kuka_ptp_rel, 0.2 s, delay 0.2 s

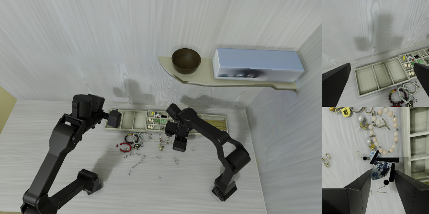R joints -9 103 72 -61 0 -40, 247 -116 60, -2 -2 -100, 98 -20 -2, 29. L joints 42 57 68 -49 0 1, 281 226 295, 75 -23 -62, -30 -95 -1, 86. Camera -91 -5 986, 49 0 -87, 4 -100 2

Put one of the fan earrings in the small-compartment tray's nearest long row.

R: PTP_REL {A1 -1.90, A2 3.82, A3 4.12, A4 -0.22, A5 -0.10, A6 -2.39}
R: GRIP(22.9)
